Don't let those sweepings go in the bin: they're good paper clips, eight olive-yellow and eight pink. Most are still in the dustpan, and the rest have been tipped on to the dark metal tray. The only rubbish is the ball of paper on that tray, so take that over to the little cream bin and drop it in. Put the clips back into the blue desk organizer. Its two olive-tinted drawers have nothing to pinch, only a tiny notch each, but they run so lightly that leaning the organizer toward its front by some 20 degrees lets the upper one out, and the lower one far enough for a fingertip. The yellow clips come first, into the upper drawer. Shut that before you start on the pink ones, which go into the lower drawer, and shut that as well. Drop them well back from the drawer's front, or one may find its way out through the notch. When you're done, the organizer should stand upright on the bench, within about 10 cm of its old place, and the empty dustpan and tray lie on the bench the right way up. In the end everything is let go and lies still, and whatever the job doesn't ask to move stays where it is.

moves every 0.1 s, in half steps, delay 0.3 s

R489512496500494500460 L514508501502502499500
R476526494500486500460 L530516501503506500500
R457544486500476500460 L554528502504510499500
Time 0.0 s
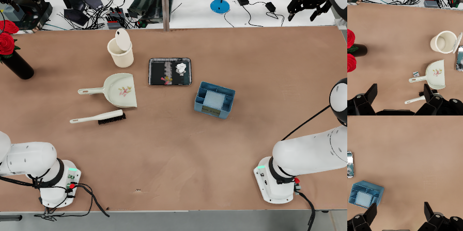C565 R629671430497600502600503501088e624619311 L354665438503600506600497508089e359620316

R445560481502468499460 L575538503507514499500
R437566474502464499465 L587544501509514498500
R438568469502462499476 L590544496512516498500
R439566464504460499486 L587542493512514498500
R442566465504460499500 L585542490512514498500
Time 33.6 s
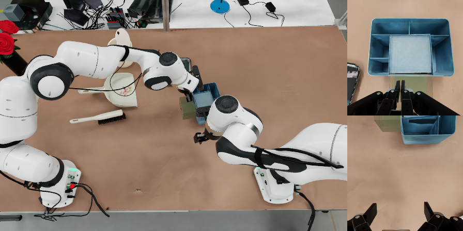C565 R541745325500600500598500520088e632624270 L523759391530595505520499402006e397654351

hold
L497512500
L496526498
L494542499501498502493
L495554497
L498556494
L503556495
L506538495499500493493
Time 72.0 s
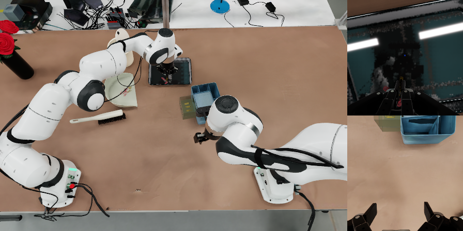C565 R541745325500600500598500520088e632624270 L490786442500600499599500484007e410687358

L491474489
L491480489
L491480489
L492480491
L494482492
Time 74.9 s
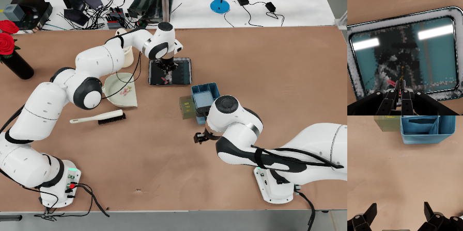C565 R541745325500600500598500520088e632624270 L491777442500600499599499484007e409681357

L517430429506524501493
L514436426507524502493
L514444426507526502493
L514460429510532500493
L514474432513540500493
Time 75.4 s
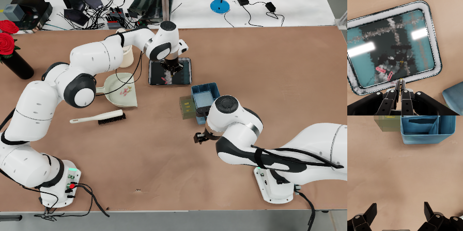C565 R541745325500600500598500520088e632624270 L499766432505600500596495473007e407669354

L514488432514546499493
L515496428515550496493
L517500426515552496493
L517500426515552493493
L515498428515552493493
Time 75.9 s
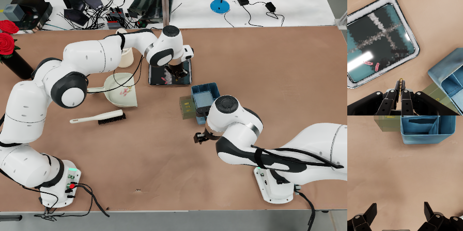C565 R541745325500600500598500520088e632624270 L506759419509600503587493452007e405658349

L517498429515554493493
L517498429516554494493
L519498429516554494493
L521498431515552493493
L517498436515548493493
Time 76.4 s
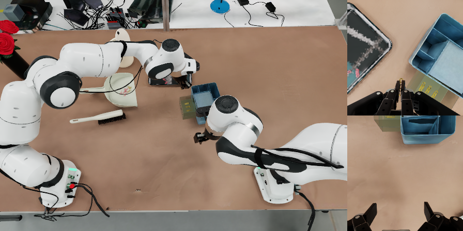C565 R541745325500600500598500520088e632624270 L513759405518598506567493426007e403652345

L510496455512538495493
L506496464510532497493
L505496472510528497493
L505496475510524497493
L503496479509520498493
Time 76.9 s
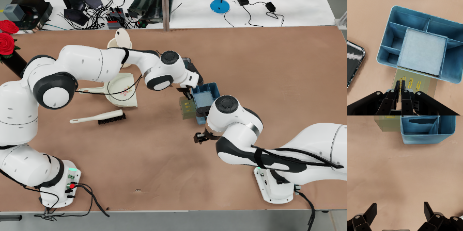C565 R541745325500600500598500520088e632624270 L519760392525597506541495409007e402649344

L502496483507518499493
L501496486507516499493
L501496489507514499493
L502496490507514499493
L502496490507514499493
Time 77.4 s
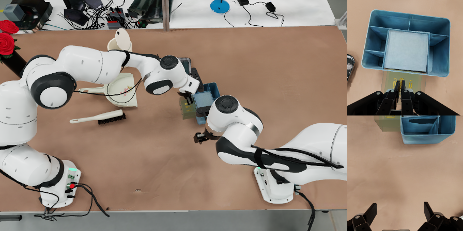C565 R541745325500600500598500520088e632624270 L522760386528596505529497404007e401649343

L499496496507510499493
L496496501506506501493
L494496505
L494496505
L494496505
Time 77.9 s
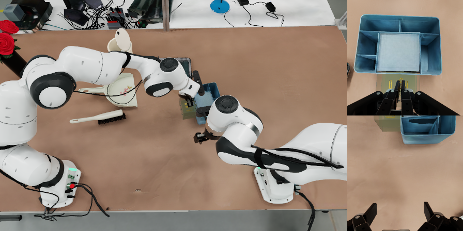C565 R541745325500600500598500520088e632624270 L523760383530595505522498402007e401648343

L494496505
L494496505
L495496504
hold
hold
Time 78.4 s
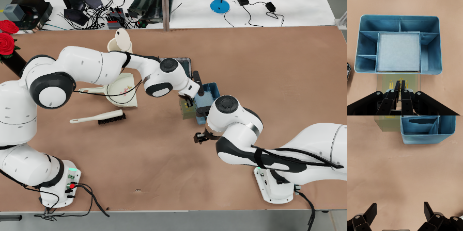C565 R541745325500600500598500520088e632624270 L523760384530595506520499402007e401648343

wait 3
L502516499
L503530500
L503544500
L505556503
L508562506
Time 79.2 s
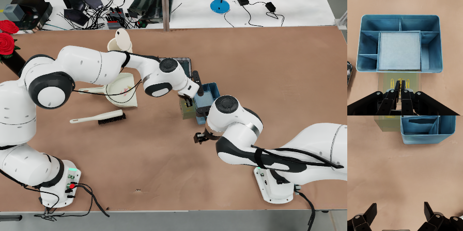C565 R541745325500600500598500520088e632624270 L522760384529595506520500402007e401648343

L512566505
L514550504
L517534504
L515520506502498499517
L515512509502498499517
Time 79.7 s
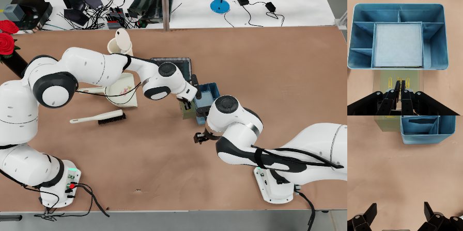C565 R541745325500600500598500520088e632624270 L521767383529595506520500402007e402650345

L515510509502498499516
L515510509502498499507
L514484507
L512456505
L496432511500504500500
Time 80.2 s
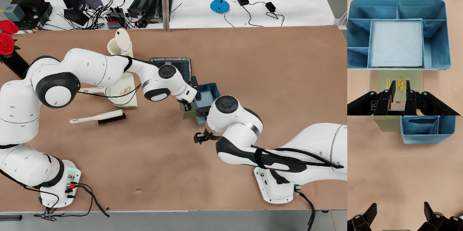C565 R541745325500600500598500520088e632624270 L521769383530595506520500402024e402651345

L476414515498506504500
L441430520498514510500
L415452526499520511500
L398480527497524513500
L390498521497526513500
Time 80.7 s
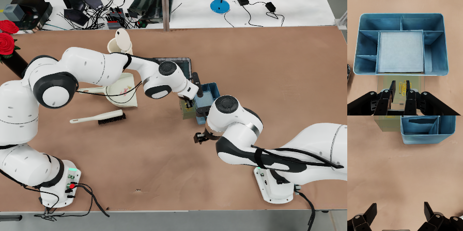C565 R541745325500600500598500520088e632624270 L523762386531595508519501402024e401650345

L388506515496528514500
L391508512496530514500
L392508511496532514500
L394508510496534514500
L397510510497534513500
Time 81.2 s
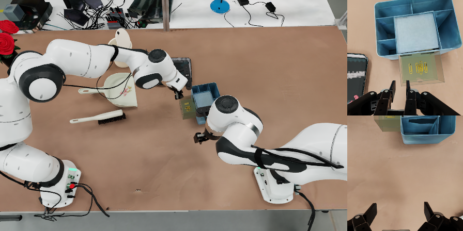C565 R541745325500600500598500520088e632624270 L508760395527596506507504400024e392646347

L397510510497534513500
L398510509499532514500
L398510512499532514500
L398510512499534514500
L399510513499534514500
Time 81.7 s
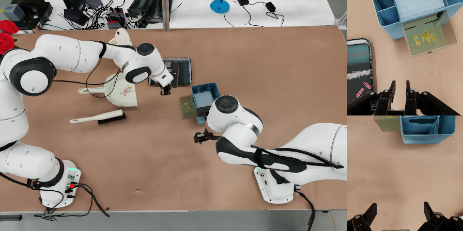C565 R541745325500600500598500520088e632624270 L492764403522597503489505401024e384645350

L398510514499534514500
L399510516500534516500
L402510516499536514500
L403510515500536513500
L405512517500536513500
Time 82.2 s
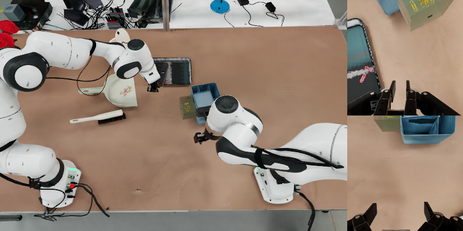C565 R541745325500600500598500520088e632624270 L475769409516599500472505404024e378645352

L405514517500534513500
L403516518499534514500
L404518519499534514500
L404520522499534514500
L406522521497534513500
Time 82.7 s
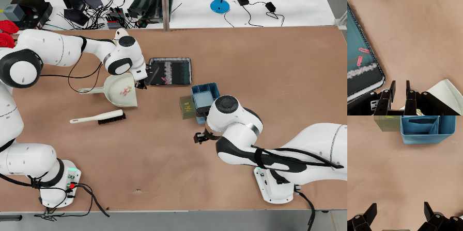C565 R541745325500600500598500520088e632624270 L459773416510600500454505411024e372645354

L410526520497534513500
L417526516496532511500
L435522509496526508500
L447520505495518507500
L457520502497512505500
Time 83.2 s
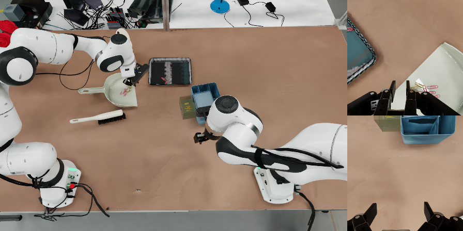C565 R541745325500600500598500520088e632624270 L443777423503600501439503421024e367645355

L463518502495510504500
L473512499497508503500
L476512499496508501500
L480510501496508501500
L480512501497506500500
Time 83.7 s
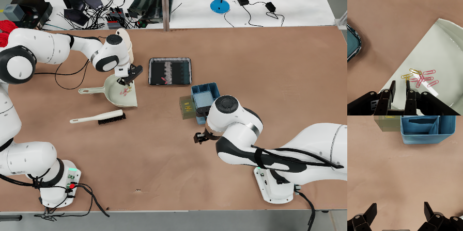C565 R541745325500600500598500520088e632624270 L434781426500600501434501425024e364647357

L481512502497506500500
L483512504497506500500
L484512506499506498500
L488510505499506498500
L494506502499506498500
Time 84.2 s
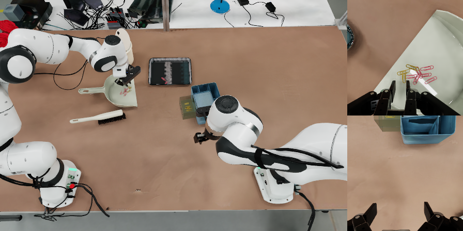C565 R541745325500600500598500520088e632624270 L431783426499600500434500425024e363648357

L497502500499506498500
L498500501499508498500
L498500501499506498500
L498500501499506498500
hold
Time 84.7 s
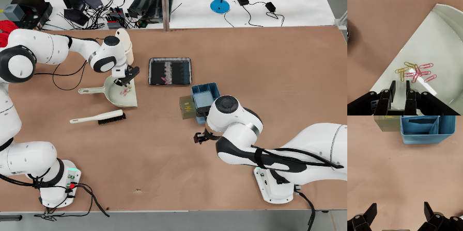C565 R541745325500600500598500520088e632624270 L429785427499600500434499425024e363649358

hold
hold
L504498499
L506498498
L506498498
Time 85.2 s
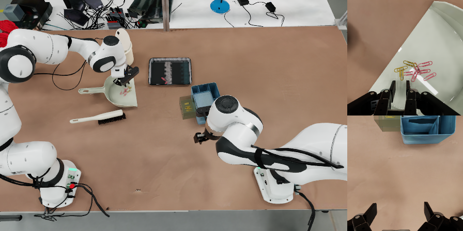C565 R541745325500600500598500520088e632624270 L429785427499600500432499427024e362649358

L503498497
hold
hold
hold
hold
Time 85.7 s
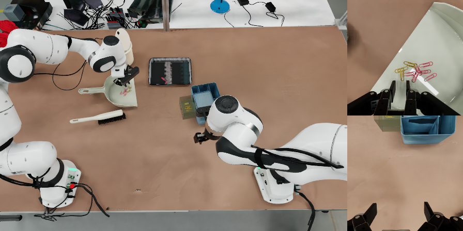C565 R541745325500600500598500520088e632624270 L429785427500600500431500427024e362649358

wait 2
L500502497497504500500
L500506497497506500500
L499508498497506500500
L499510498
L498510501
L498510501
L500510503
L498510504
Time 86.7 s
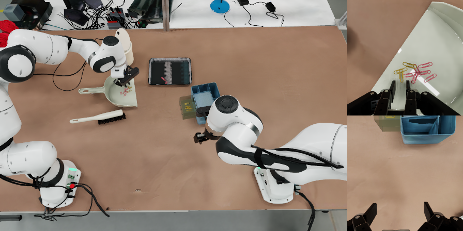C565 R541745325500600500598500520088e632624270 L429786426500600499430499429024e362650359

L497510503
L495512504
L497512503
L497512503
L497510503
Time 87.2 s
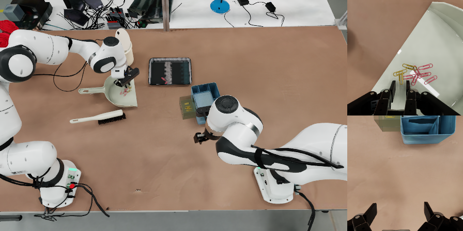C565 R541745325500600500598500520088e632624270 L430787426501600498430499429024e361651359

L497510503
L497510503501502502476
L497510503501502502476
L496510501501502502480
L494510499501502502490
L494492499501500502493
L494476499501500502493
L502458496501498502493
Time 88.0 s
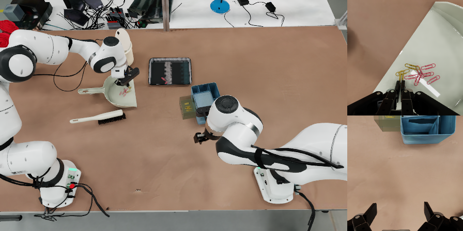C565 R541745325500600500598500520088e632624270 L430787427501600498430500429007e362651359

L512440493
L527422483500492500493
L537410472498488501493
L541406461498486501493
L542406457498484504493
L541410453498482504493
L539412450498482504493
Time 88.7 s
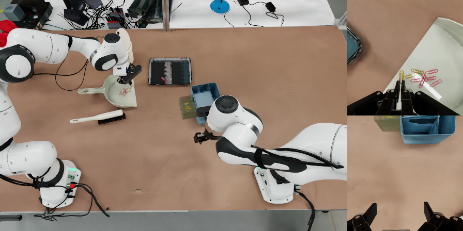C565 R541745325500600500598500520088e632624270 L436780426504600499431502428007e362648358

L541418446499482506493
L542424444499482506493
L547436441498476504493
L553446438498472501493
L557462437497470500493
